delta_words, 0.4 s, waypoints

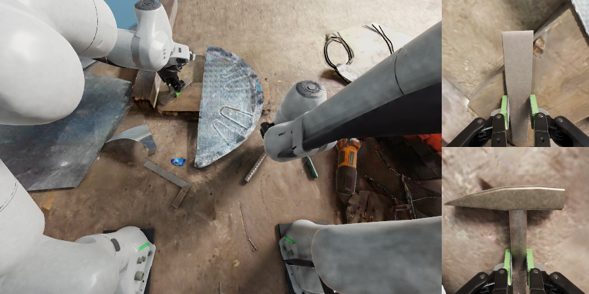R 215 696 291, -1 100 -1, 80 0 -60, 21. L -188 659 530, 0 100 0, 78 0 -62, 30. Camera 710, 1 93 38, 100 -2 0

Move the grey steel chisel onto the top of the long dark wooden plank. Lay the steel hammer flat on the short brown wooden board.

R up 16 tipaway 1 ccw 1 close 21 L left 30 up 80 away 10 ccw 16 close 30
